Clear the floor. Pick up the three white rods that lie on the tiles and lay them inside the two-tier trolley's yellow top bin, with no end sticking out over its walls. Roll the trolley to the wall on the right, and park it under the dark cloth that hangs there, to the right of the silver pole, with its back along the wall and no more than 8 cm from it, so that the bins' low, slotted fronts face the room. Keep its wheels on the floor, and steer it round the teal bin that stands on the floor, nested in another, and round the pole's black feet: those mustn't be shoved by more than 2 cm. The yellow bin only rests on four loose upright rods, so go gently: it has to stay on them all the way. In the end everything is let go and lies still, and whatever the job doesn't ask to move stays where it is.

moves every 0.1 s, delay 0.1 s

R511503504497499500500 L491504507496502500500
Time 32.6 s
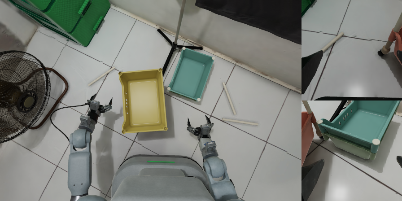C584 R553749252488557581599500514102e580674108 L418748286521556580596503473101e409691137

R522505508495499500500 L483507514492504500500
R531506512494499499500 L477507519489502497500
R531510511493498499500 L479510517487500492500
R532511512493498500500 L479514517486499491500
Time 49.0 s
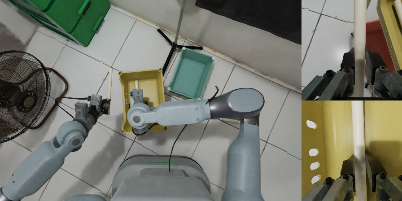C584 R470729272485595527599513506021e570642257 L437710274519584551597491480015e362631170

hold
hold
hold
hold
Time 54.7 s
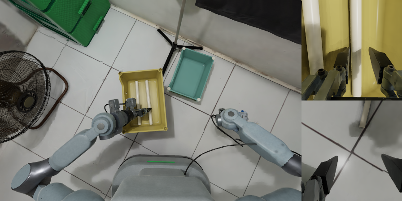C584 R599772247522598501509499400067e634652189 L487726261555580524581442505028e374667188

R528522492499509497508e496517487 Le496490507
R529522493499509496505e494521485
R528523492500510497500
R528523492500509497500
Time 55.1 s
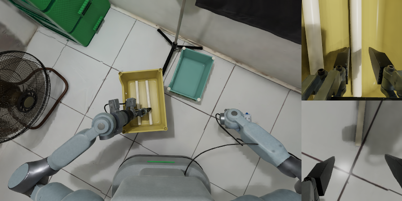C584 R611781245527596498497499400075e633658185 L487726261555580524582442505028e373665189

R519514495500505497500
R514513496500504498500e493517489 Le497493506
R514515497500504498500e491520487 Le497492506
R515516493499505499500
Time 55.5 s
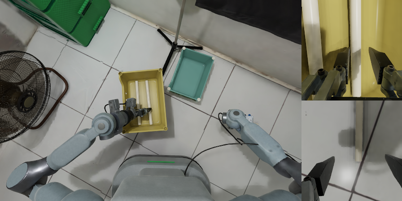C584 R618788244530595497489500401075e631662182 L487726261555580524581442505028e372664190

R511510497499503499500
R508508499
R505509499500501500500e493513491
R506509499e492514489
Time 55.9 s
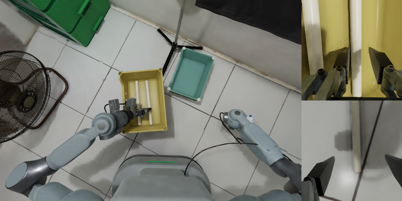C584 R622792243531595495486499401075e629666181 L487726261555580524581442505028e372663190

R504508496500502500500
R506506498 Le498494505
R505507499 Le498494505
R504507499500501499500e494510495
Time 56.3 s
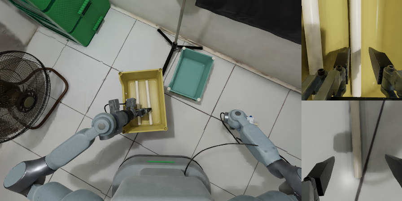C584 R624795242531595495484500401075e627670178 L487726261555580524581442505028e372662191

R503505498e494510494
R500503498
R502501499
hold
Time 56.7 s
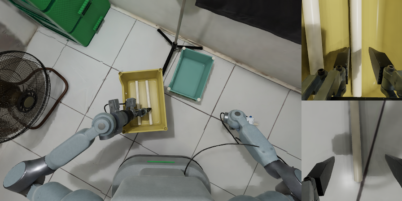C584 R625796242532595495483500401075e626672177 L487726261555580524581442505028e371662191

hold
hold
R502510500
R503517501
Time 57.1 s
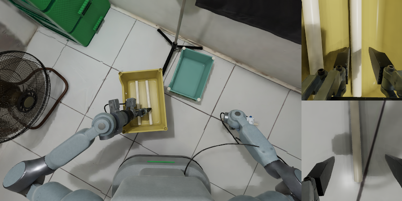C584 R625797242532595495483500401075e625672177 L487726261555580524581442505028e371661191

R504517500
R504509501
R504507500e493509496
R503508501e492510495
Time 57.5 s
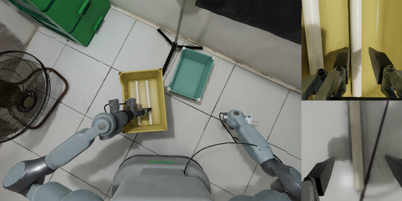C584 R626802242532595495484500401075e623676177 L487726261555580524581442505028e371661191

R502509497
R504507498
R504507500
R503507500
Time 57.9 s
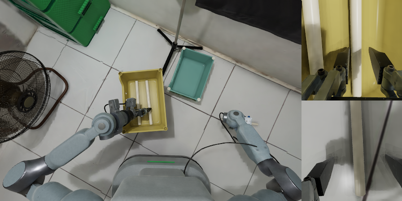C584 R627806241532595494483500401075e621679176 L487726261555580524581442505028e371661191

R503506500
R502504501500500500460
R500502501500500500460e495506497
R500500501500500500460e496505496
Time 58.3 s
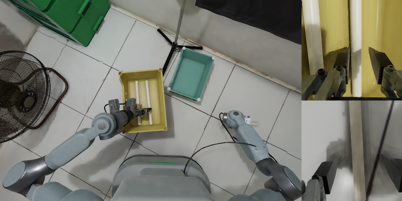C584 R628808242532595494483500401055e620680177 L487726261555580524581442505028e371661191

R499500499500500501460
R501500500500500500467
R501500500500500500482
R500499501500500500486
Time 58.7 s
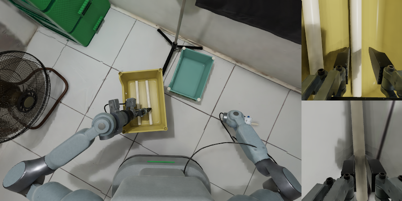C584 R628808241531595494483499401015e619680176 L487726261555580524581442505028e371661191

R500499501500500500486
R497485502500499500486 L496486502500501501500
R493471503500498501490 L492472503500501502500
R480460507499493502490 L487463517503503506500
R466456508498490504490 L484463524505505508500
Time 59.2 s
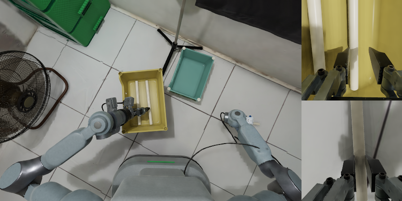C584 R626800242531595494486498401015e622677175 L484720262553582522583445505028e370659193

R462464510498489505490e506491498 L486471527506504507500
R468472509499490504490e502497499 L488484522505503506500
R469476506499491504490 L491489518503503505500
R480483504499493502490 L493493513502502503500e500492510
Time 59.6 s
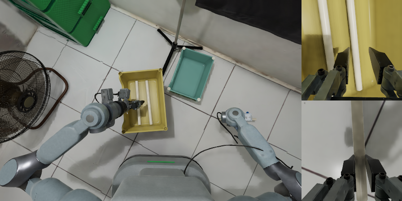C584 R613786244526596495500495400015e625673175 L478710271546586525589454497028e371657199

R480483506499493502490 L492495514503502504500e499490510
R475480504499491503490 L487496515503502506500
R471477508500490503490 L488494518504502506500
R480484505499493502490 L493496512502502504500
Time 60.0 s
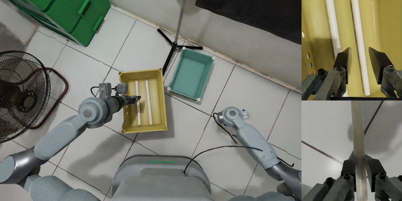C584 R604778246524597496511493401015e627671176 L474708277540587527591460492028e371654203

R479484505500493502490 L491497512502502504500
R474480505500491503490e505490512 L487497514503502506500e499487509
R470477506500490503490e506488515 L485497517504502507500e498485510
R481483505500493502490 L489498512503501505500
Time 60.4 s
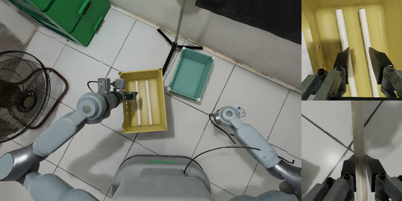C584 R594771248521598497522493403015e628669180 L470707282535589529594467488028e372652206

R479484504500492502490 L488499510502501505500
R476479504500491502490 L484499511503501506500
R470476506501490503490e504490514 L482497514503501507500e497486505
R479483505501492503490e505488514 L487499509502501505500e497483505
